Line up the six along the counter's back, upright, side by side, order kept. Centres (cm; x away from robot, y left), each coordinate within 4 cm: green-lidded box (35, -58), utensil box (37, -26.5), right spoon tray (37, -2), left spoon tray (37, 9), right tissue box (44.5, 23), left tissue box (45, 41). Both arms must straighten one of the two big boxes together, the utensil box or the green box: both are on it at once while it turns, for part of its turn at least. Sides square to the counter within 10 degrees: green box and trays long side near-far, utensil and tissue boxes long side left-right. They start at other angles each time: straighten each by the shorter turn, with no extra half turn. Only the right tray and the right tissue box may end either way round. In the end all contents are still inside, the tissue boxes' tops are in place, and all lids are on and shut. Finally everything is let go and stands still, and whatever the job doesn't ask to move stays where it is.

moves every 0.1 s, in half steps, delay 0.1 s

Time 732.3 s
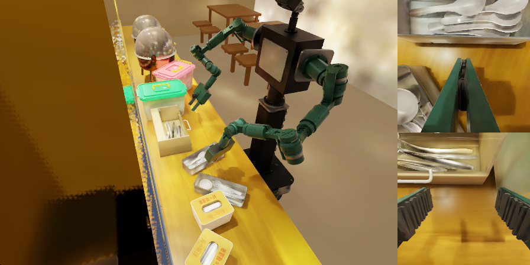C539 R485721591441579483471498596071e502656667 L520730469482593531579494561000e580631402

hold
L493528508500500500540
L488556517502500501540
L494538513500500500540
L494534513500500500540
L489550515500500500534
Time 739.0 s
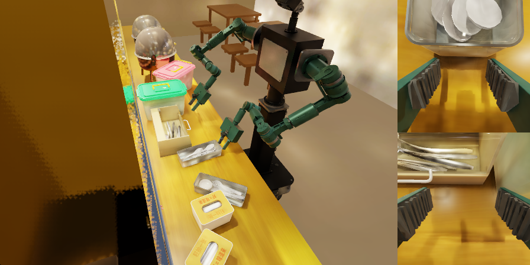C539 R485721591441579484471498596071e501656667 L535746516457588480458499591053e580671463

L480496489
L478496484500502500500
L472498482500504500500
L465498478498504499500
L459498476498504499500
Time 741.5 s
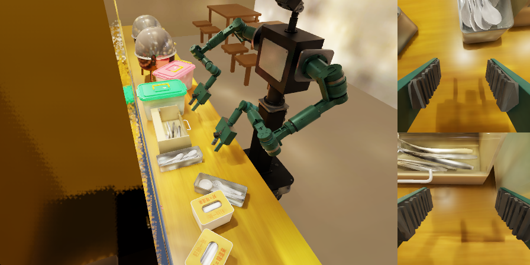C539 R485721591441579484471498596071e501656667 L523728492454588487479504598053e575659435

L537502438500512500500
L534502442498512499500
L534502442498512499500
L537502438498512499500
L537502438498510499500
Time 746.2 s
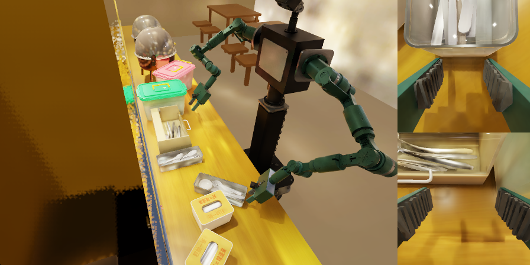C539 R485721591441579484471498596071e501656667 L563745419454588511537508593046e637631377

L477496512
L474496517500496500500
L470496520
L462498526502494501500
L458500524502492501500
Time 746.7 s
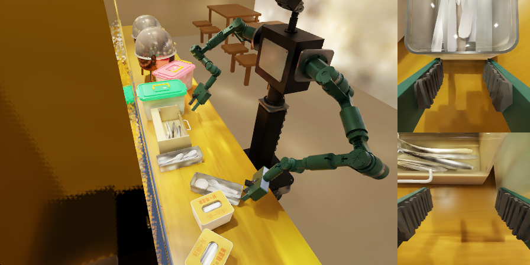C539 R485721591441579484471498596071e501656667 L557745423455589509534508594046e632635378

L453498527500492500500
L453498527500494500500
L451496528502494501500
L451498526503492499500
L449498528500492500500
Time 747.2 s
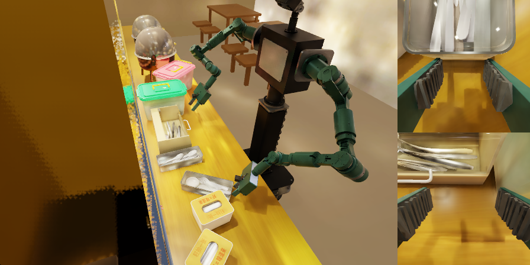C539 R485721591441579484471498596071e501656667 L545745430455589507528507596046e621640382

L450498526500492500500
L450498526502494501500
L448496525502494501500
L448496523500492500500
L451498522500492500500
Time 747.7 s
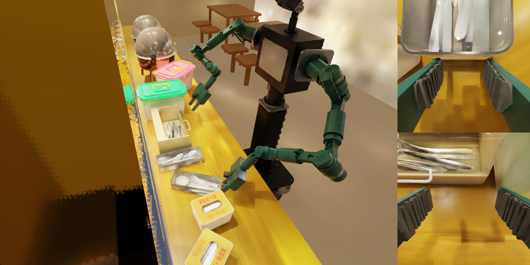C539 R485721591441579484471498596071e501656667 L532745436455589504521507598046e610645388

L451498522502494501500
L456498519502494501500
L465498516502494501500e477514520
L468498513e482512517
L479500508500498500500
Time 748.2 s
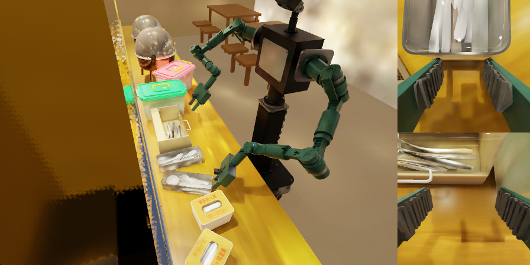C539 R485721591441579484471498596071e501656667 L520744440454589502515506599046e601647393

L483500507500496500500
L508490502
L530478497
L539456491
L540434494
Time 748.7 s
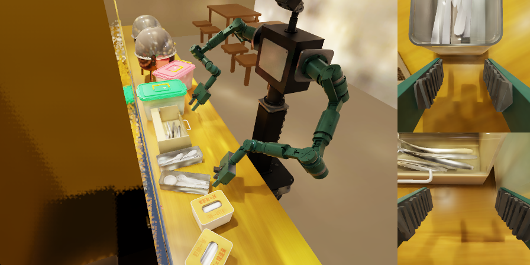C539 R485721591441579484471498596071e501656667 L522741441454589501514506599046e601646393

L525444493494516498500
L515462492490532497500
L499474489490534497500
L487480483490534497500
L478490484490534497500
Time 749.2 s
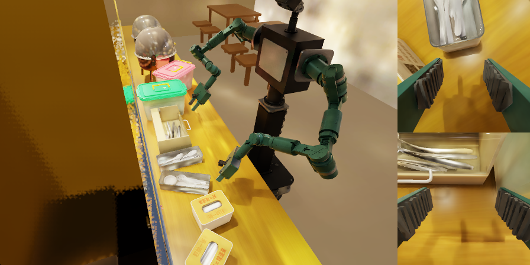C539 R485721591441579484471498596071e501656667 L526729439456590506536512593046e604638387

L472498482488534498500
L470500482490534499500
L470500482490534497500
L470500484490534497500
L468498483490534497500
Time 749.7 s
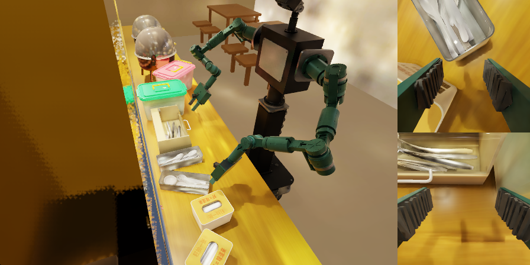C539 R485721591441579484471498596071e501656667 L519729434461592510565519574046e599630387

L470500484489534496500
L470500484490534497500
L471500484490532497500
L470498484490532497500
L471500484490534497500
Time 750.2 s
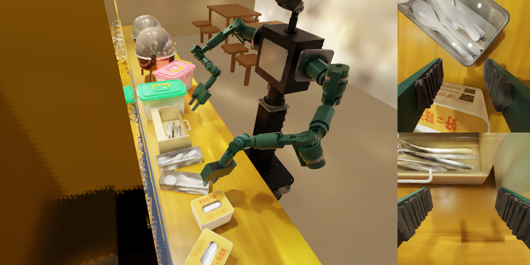C539 R485721591441579484471498596071e501656667 L511730429468594512586523546046e590625391

L470500484490534497500
L471500484489534496500
L471502484489532496500
L475502488490530497500
L478500491493526496500
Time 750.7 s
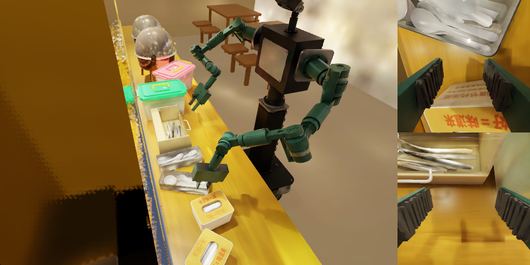C539 R485721591441579484471498596071e501656667 L503730424475596512596524513046e581623398

L484502493495520496500
L490502497498510499500
L493500496498508499500
L491500495496512499500
L490500497496512499500
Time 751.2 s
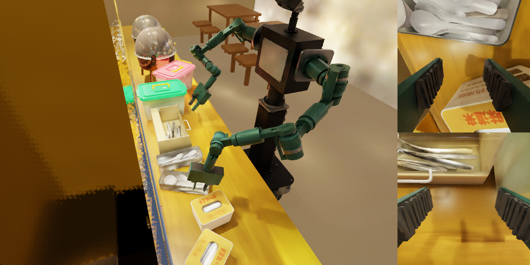C539 R485721591441579484471498596071e501656667 L500730421478597511598522497046e577625402

L492502498498510499500
L492502498498508499500
L493500496496508499500
L493500496498508499500
L496500499
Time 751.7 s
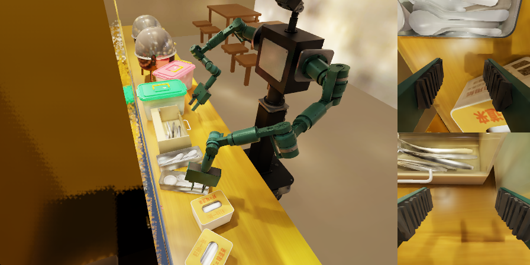C539 R485721591441579484471498596071e501656667 L497730420480597510597521488046e575626405

hold
hold
hold
L500526506498500499488
L501552511498502499488
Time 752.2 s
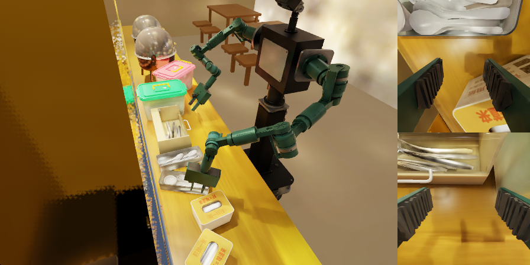C539 R485721591441579484471498596071e501656667 L497731420480597510597521487043e574627406

L502554513498502499494
L501546511
L501532515
L504520520
L502506520
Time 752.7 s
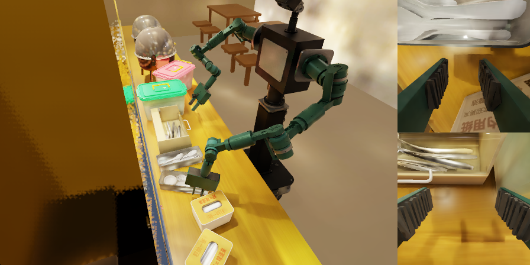C539 R485721591441579484471498596071e501656667 L497742423481598509597520486035e573634411

L502500520
L506498519503496499500
L508496520505492497500
L509496524505488497500
L512498529505486497500
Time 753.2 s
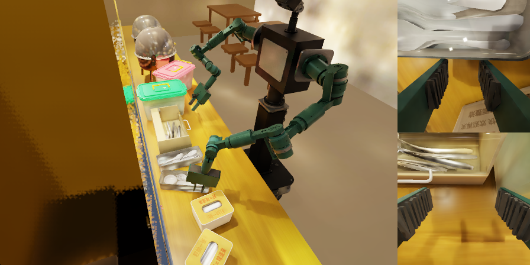C539 R485721591441579484471498596071e501656667 L499742429482598511598519491035e572633412

L514498536510484495500
L512498540513482494500
L510498545511480493500
L509498551511478493500
L507498551513478494500
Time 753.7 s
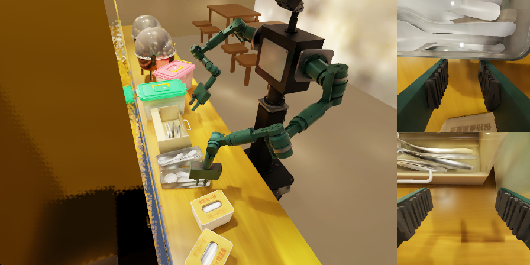C539 R485721591441579484471498596071e501656667 L502742439485597516598514510035e572633412

L505498548511480493500
L503500541509484492500
L502500534508486494500
L500500525506488496500
L500500521505492497500
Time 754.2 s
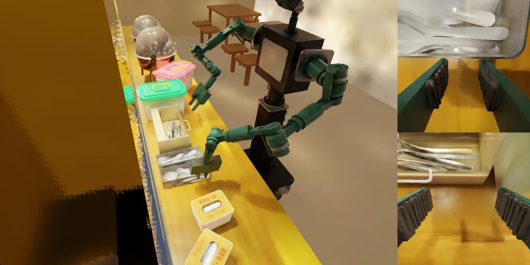C539 R485721591441579484471498596071e501656667 L503742450487597522596506528035e571633414

L504490499
L511480474
L507462471498496499500
L505448478498492499500
L501458484494480500500
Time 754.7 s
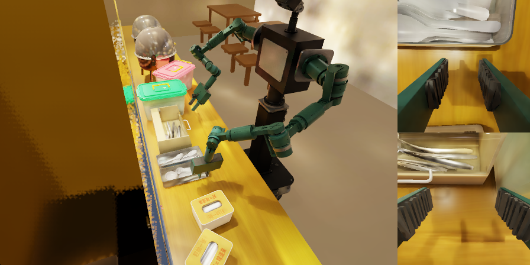C539 R485721591441579484471498596071e501656667 L505736448487596523594504533035e572629410

L501470485489468501500e497452489
L498474487489468503500e494454494
L500476487489470501500
L500480479487470500500
L501484477487468500500
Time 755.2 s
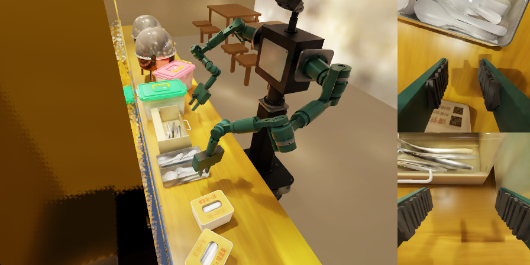C539 R485721591441579484471498596071e501656667 L505728444483598510581508558035e572619407

L501488477489468503500
L502488475489468503500
L502490475489468501500
L504490476487468500500
L504490476487468500500
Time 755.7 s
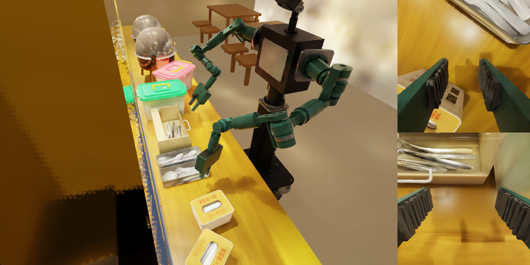C539 R485721591441579484471498596071e501656667 L506725437482598493558517579035e570615409

L504490476489468501500
L504490476489468501500
L501490477489468501500
L501490477490468499500
L504490476488468498500
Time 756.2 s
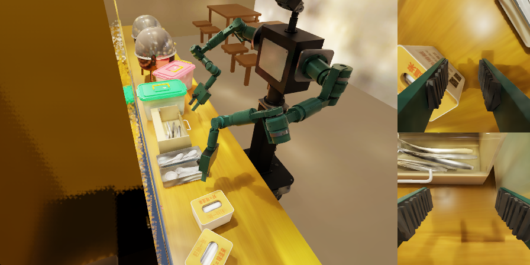C539 R485721591441579484471498596071e501656667 L507723431486596478532526591035e567614413

L505490478489468501500
L503490478489468501500
L504490476487466500500
L505492478489468501500
L505492478489468501500
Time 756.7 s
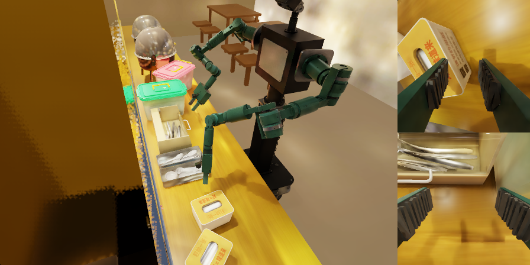C539 R485721591441579484471498596071e501656667 L508720424495593464502536593035e562614421

L504490476489468501500
L502492480490470499500
L503494484492476499500
L504496489494480500500
L502498492496490499500
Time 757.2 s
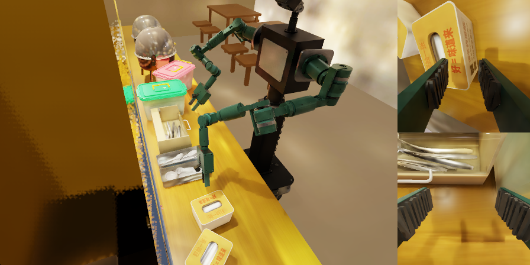C539 R485721591441579484471498596071e501656667 L509718418506589456477544587034e559616428

L502498494498492499500
L502496492496488501500
L501496492496486501500
L502498492496488499500
L503498490496488499500
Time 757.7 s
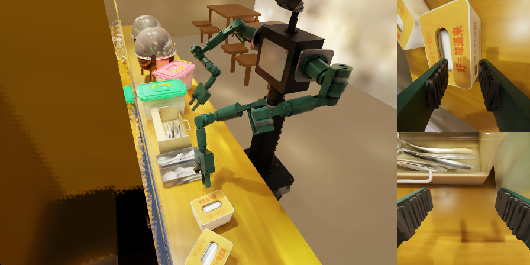C539 R485721591441579484471498596071e501656667 L509717416511588454468548582034e558617431

L501498496497492501500
hold
hold
hold
hold
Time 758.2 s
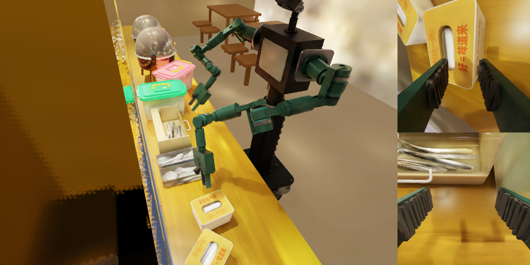C539 R485721591441579484471498596071e501656667 L509717415514587453464549579034e558619433

L502524488500500500540
L504546476498500499540
L506534483498500499536
L504526489500498500525
L502532486500498500514
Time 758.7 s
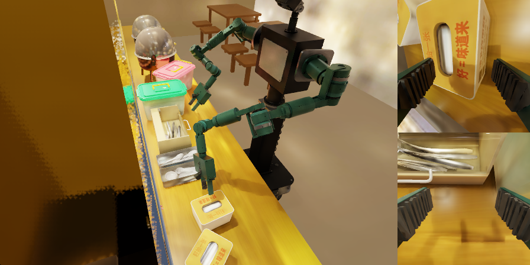C539 R485721591441579484471498596071e501656667 L510723412514587452463549579072e558623434

L505532485
L506524489
L503520490
L502516494
L501514496
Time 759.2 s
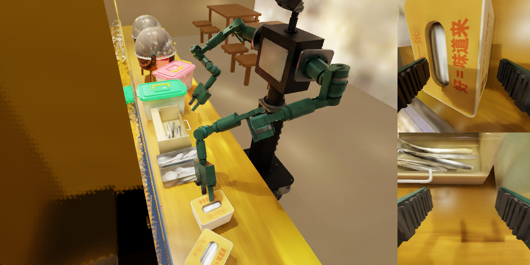C539 R485721591441579484471498596071e501656667 L511730408514587452463549579080e559629435

L501508498
L503506497
L501508496
L501508496
L501508496
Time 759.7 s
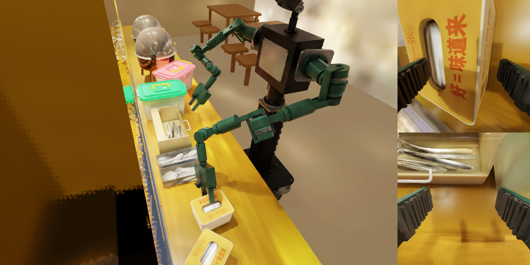C539 R485721591441579484471498596071e501656667 L511732408514587452463549579080e559631435

L501508496
L501506498
hold
hold
hold
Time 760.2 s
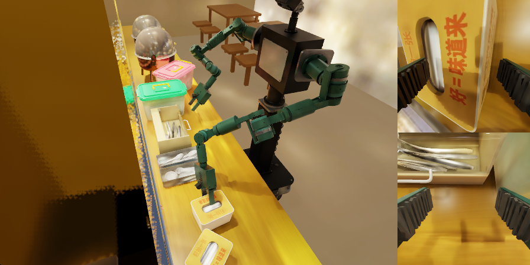C539 R485721591441579484471498596071e501656667 L511733407514587452463549579080e560632436

hold
L499500502500500500495
L499500502500500500495
L501500503500500500490
L499500502500500500490
L500500500500500500490
L500500500500500500490
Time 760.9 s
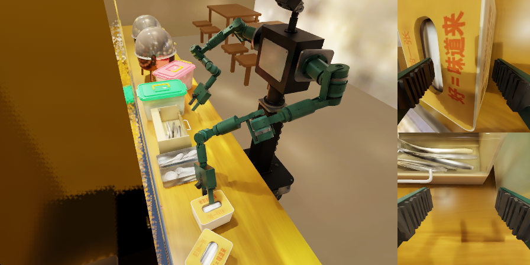C539 R485721591441579484471498596071e501656667 L511733407514587452463549579066e560632436

L500498500500500500490
L502500501501500498490
L491500510500516500490
L483498520500532500491
L482496522501538498492
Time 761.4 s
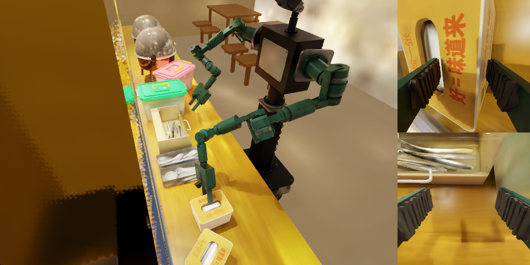C539 R485721591441579484471498596071e501656667 L510733408510586451469550581053e560630434

L481498519500538500495
L480498515500538500495
L480500517500538500505
L480500517500536500500
L480498515500536500500
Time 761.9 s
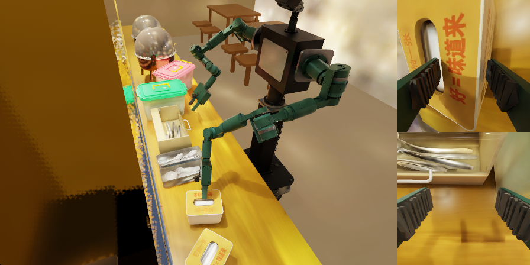C539 R485721591441579484471498596071e501656667 L505733414493587451499549587053e560624428

L481498513500538500500
L479498512500536500500
L479498512500536500500
L480500510500538500500
L478500510500538500500
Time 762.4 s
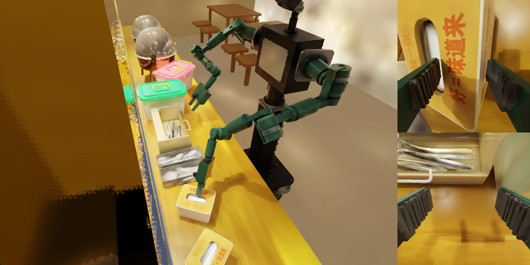C539 R485721591441579484471498596071e501656667 L500733418477587457529549582053e562621422

L479498508500536500500
L479498508500536500500
L477500507500538500500
L477500505500538500500
L477498507500538500500
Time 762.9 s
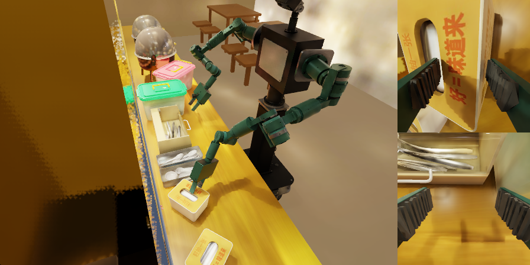C539 R485721591441579484471498596071e501656667 L494733421463587468556549567053e565620416

L475498505498536499500
L474498502497536501500
L476500503499534502500
L479500501500528500500
L482500503500524500500
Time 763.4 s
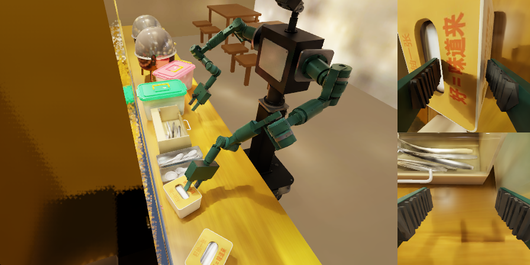C539 R485721591441579484471498596071e501656667 L488733423454587482575549545053e568619412

L485498499500518500500
L488500498500514500500
L488500498498512499500
L489500501498512499500
L489498501500512500500
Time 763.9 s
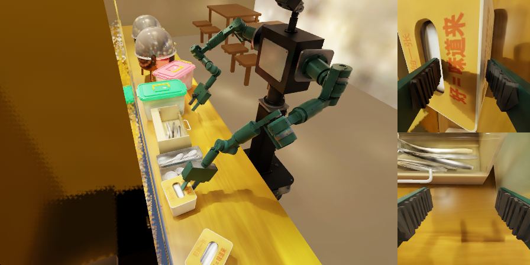C539 R485721591441579484471498596071e501656667 L485733423452587489581549533053e568618412

L490498499500512500500
L494498498500506500500
hold
hold
hold
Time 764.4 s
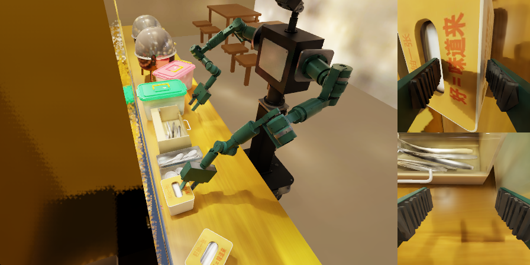C539 R485721591441579484471498596071e501656667 L483733423452587492583549528053e567617413

L498500499497500501528
L498500499497500501528
L501500498500500500519
L500500500500500500508
hold
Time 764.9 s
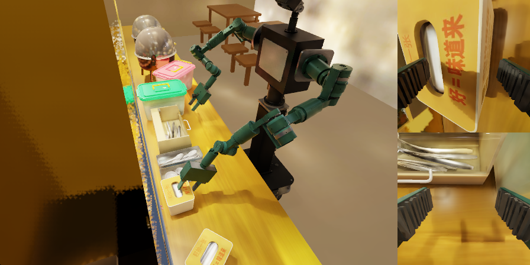C539 R485721591441579484471498596071e501656667 L483733423451587492583549528079e567617412

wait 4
L508484501
L516468501
L523446501
L527434500
L530442478503494503500
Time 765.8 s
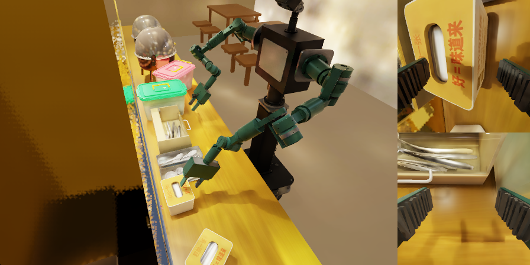C539 R485721591441579484471498596071e501656667 L488725424452587492583548528079e571612407

L535458457505488504500
L533470458504490501500
L530486453504490501500
L531496443505490504500
L532502439505490504500
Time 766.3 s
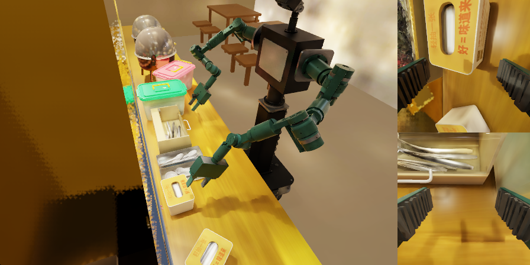C539 R485721591441579484471498596071e501656667 L496717414450586491579549536079e582608394

L532502439506488502500
L533502437506488502500
L530502440503490503500
L530502440503490503500
L532502439505488504500
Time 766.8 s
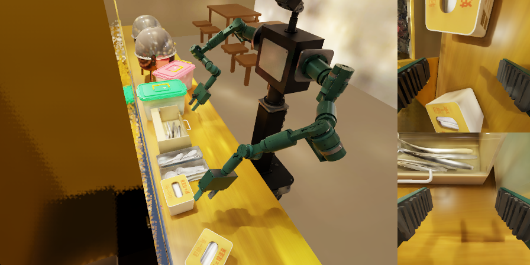C539 R485721591441579484471498596071e501656667 L505717397449585490574549546079e596610385

L532502439506488502500
L532502441506490502500
L532502439505490504500
L532502441503488503500
L531502443504488501500
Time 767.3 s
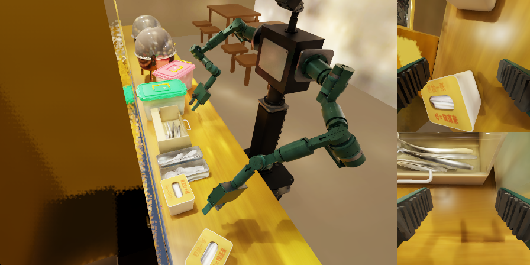C539 R485721591441579484471498596071e501656667 L513718382448585489568549555079e608612379

L532502439506490502500
L531500443505490504500
L531500443505488504500
L532502439506488502500
L530502440506488502500
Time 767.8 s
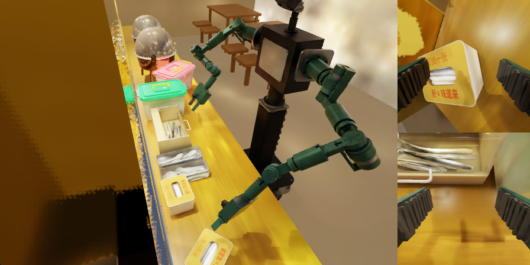C539 R485721591441579484471498596071e501656667 L522718366447584487561548563079e618613376

L529500442505488504500
L532500439505490504500
L530500440505490504500
L531502443506488502500
L531502443506488502500
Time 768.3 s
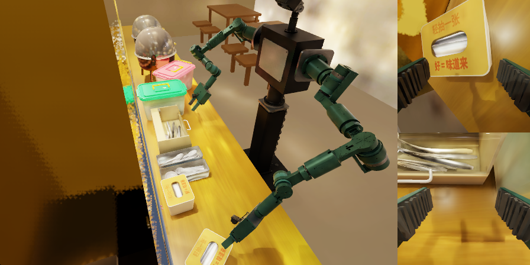C539 R485721591441579484471498596071e501656667 L530719351446583486553546571079e625613374

L526502452505488504500
L514500469503492503500
L512506475502494501500
L512510475504494501500
L511512478504494501500
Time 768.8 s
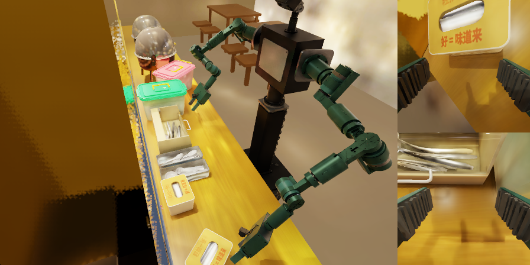C539 R485721591441579484471498596071e501656667 L535720340446583484547545576079e627614374

L508508482501494503500
L509506486
L508506490502498501500
L505506491
L504506493
